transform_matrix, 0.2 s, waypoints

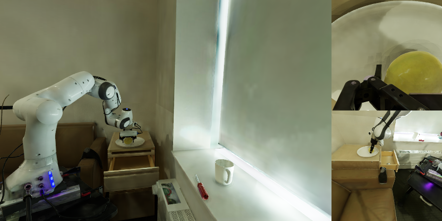R 713 295 22, 24 29 -93, -77 64 0, 84. Camera -201 -843 520, 78 61 -14, 62 -79 2
matrix: -0.594 -0.767 0.242 0.713 -0.711 0.642 0.287 0.295 -0.376 -0.001 -0.927 0.022; gripper: 0.084

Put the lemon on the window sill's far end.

matrix: -0.596 -0.767 0.238 0.712 -0.713 0.642 0.282 0.294 -0.369 -0.001 -0.929 0.024; gripper: 0.044
